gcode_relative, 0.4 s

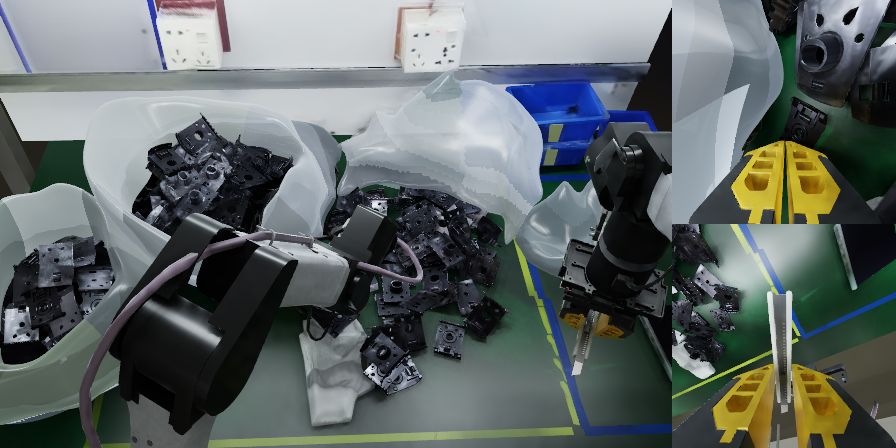R 242 -242 160, 0 -1 -100, -46 -89 1, 15. L 409 96 23, 60 37 -71, -40 -63 -67, 0. Camera -132 55 776, 65 -2 -76, -4 -100 0

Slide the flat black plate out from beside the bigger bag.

T1 G91 G1 X0.0 Y0.0 Z0.0 A0.0 B0.0 C0.0 S0.0
T2 G91 G1 X4.4 Y2.5 Z-4.9 A-0.2 B0.3 C0.3 S0.0
